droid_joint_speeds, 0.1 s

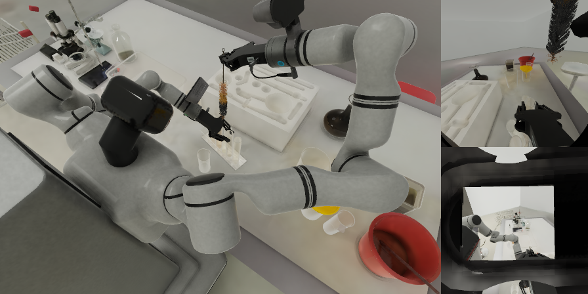R joints 56 58 -72 -84 -55 -93 152, 303 -47 548, 7 86 -50, 100 -8 0, 3. L joints -23 -113 98 93 107 68 -123, 336 -47 193, 20 -83 -52, -98 -18 -9, 30. Camera -94 -313 902, 44 31 -84, 57 -82 0

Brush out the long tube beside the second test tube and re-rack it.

[0.00, 0.00, 0.00, 0.00, 0.00, 0.00, 0.00, 1.00, -0.12, 0.17, -0.06, 0.33, -0.02, 0.12, -0.43, 0.71]
